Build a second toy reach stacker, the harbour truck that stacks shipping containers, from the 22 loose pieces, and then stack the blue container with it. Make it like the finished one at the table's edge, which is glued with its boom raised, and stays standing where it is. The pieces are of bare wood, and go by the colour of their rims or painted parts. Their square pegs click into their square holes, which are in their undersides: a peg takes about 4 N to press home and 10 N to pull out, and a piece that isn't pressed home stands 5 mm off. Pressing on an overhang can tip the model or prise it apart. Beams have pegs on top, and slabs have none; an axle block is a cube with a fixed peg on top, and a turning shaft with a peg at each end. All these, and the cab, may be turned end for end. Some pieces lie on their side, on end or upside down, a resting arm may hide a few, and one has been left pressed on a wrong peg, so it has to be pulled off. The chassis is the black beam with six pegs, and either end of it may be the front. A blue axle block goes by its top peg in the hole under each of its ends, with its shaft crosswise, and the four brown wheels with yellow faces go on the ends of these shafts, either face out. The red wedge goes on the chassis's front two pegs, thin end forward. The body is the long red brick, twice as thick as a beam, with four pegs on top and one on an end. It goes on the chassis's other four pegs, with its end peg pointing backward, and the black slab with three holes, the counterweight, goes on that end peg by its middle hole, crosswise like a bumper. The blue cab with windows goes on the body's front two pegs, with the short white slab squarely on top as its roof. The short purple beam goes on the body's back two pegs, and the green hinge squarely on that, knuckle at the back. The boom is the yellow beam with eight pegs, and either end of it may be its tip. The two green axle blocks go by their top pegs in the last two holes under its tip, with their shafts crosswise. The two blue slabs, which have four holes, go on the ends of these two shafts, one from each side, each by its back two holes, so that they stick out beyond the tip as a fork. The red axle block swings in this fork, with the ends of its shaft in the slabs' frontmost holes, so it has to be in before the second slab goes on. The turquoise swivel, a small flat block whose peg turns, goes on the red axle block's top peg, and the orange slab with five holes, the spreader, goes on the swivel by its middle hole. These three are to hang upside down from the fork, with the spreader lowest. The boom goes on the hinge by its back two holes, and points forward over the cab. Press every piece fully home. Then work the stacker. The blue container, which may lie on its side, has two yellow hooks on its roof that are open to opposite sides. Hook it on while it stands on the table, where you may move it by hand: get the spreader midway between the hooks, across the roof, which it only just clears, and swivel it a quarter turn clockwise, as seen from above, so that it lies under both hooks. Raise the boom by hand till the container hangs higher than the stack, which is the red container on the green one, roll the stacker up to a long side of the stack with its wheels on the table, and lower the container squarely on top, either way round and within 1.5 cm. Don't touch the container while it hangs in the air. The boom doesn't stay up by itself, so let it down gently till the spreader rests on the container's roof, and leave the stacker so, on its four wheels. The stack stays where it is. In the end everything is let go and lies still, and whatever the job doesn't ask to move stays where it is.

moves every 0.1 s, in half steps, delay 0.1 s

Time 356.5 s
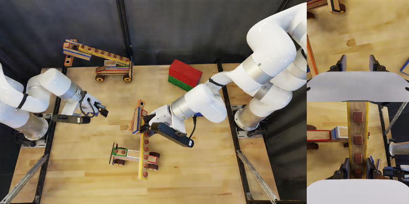C564 R488696309431569478572567481031e609600345 L434716338535593493590464475049e323602333

L407560546513526530500
L404562546511526531500
L404564543509526532500
L426566532506518526500
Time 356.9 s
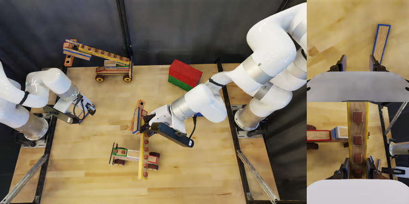C564 R488696309431569478572567481031e609600345 L414729348512599498587489452049e324602330

L446566523502510520500
L467550510500506512500
L485532502
L496516500
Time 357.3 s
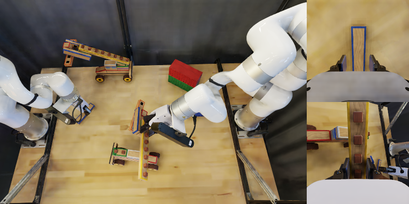C564 R488696309431569478572567481031e609600345 L405740352501600500583499445049e334599331

L496506500
hold
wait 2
L500506500
L500514500
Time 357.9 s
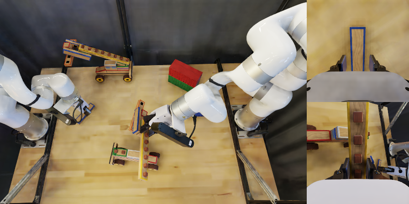C564 R488696309431569478572567481031e609600345 L404741352500600500583500445049e337599332

L497520499
L496522500
L496516500
L496510500
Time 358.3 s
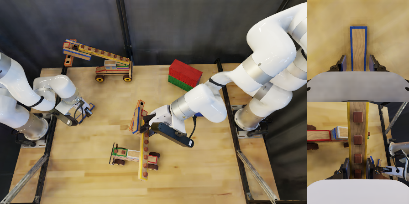C564 R488696309431569478572567481031e609600345 L404745352501600500583499445049e343599333

L499504498501500502470
L499502498500500500470
L501500502500500500479
L498500501500498500488
